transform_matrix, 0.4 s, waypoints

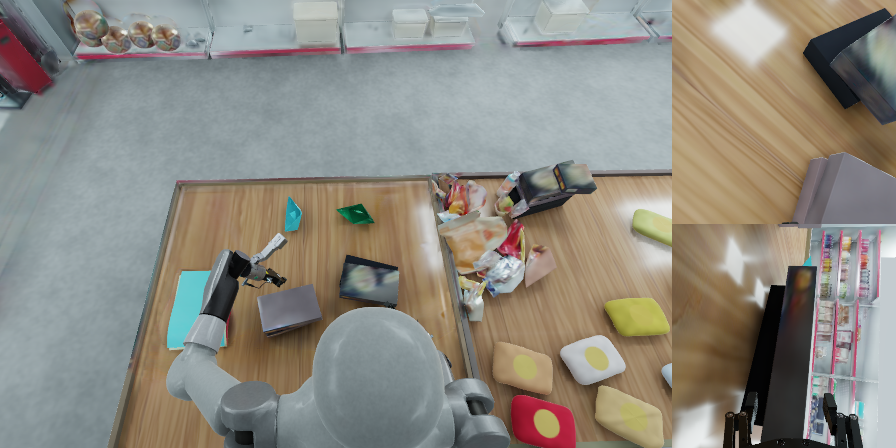R 351 -151 67, 82 54 -18, 15 10 98, 63. L 469 241 99, 12 -48 -87, -74 -63 25, 0. Camera 4 49 1332, 50 -1 -87, -3 -100 0
right matrix: -0.550 0.148 0.822 0.351 0.835 0.096 0.541 -0.151 0.001 0.984 -0.176 0.067; gripper: 0.063
left matrix: 0.665 -0.738 0.119 0.469 -0.610 -0.628 -0.483 0.241 0.431 0.248 -0.868 0.099; gripper: 0.000

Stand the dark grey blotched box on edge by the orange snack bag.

right matrix: -0.551 0.148 0.821 0.389 0.834 0.097 0.543 -0.130 0.001 0.984 -0.177 0.061; gripper: 0.062
